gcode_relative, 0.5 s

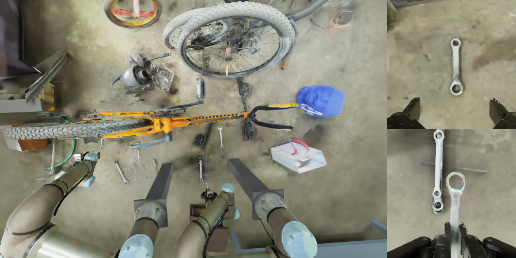R -143 -35 183, -1 0 -100, 0 -100 0, 12. L 215 883 100, 24 -3 -97, -12 -99 0, 88. Camera 517 76 1243, -13 -2 -99, -6 -100 3

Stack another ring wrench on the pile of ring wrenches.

T1 G91 G1 X24.5 Y-6.4 Z-29.8 A0.0 B0.0 C-1.1 S0.2
